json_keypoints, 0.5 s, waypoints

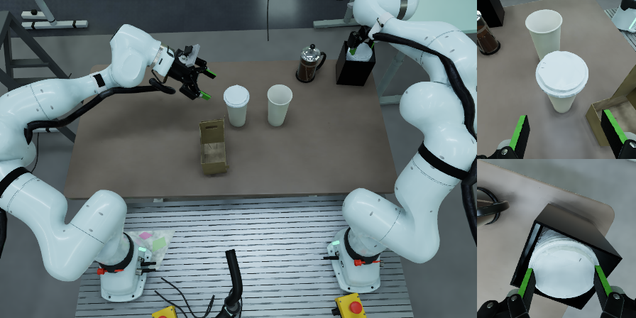R 693 -486 151, 0 1 -100, 36 -93 -1, 75. L 503 76 191, -16 -79 -59, -98 20 0, 89. Camera -222 -8 1124, 43 0 -90, -3 -100 -1
{"right": {"points": [692.7, -486.3, 270.8, 675.7, -441.4, 151.1, 709.5, -529.8, 150.6]}, "left": {"points": [522.2, 171.2, 261.4, 449.0, 87.2, 190.8, 556.1, 65.3, 190.5]}}

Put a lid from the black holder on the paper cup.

{"right": {"points": [692.7, -485.0, 270.4, 682.8, -459.3, 150.5, 702.3, -510.1, 150.4]}, "left": {"points": [522.2, 171.2, 261.4, 449.1, 87.2, 190.8, 556.2, 65.3, 190.5]}}
